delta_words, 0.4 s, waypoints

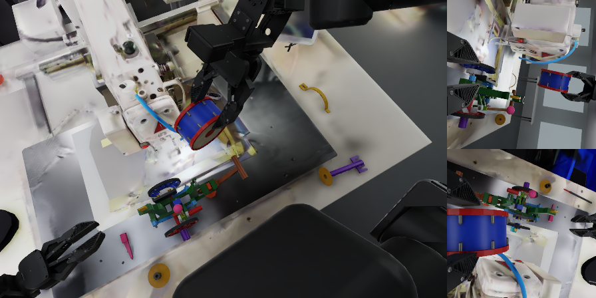R -39 445 274, -42 86 -28, -67 -9 74, 62. L -307 619 51, 76 8 65, 65 -14 -74, 29. Camera 757, 0 92 39, 100 0 0

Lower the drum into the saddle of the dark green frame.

R left 51 up 14 near 98 tipnear 13 cw 8 tipleft 15 close 41 L right 0 open 1
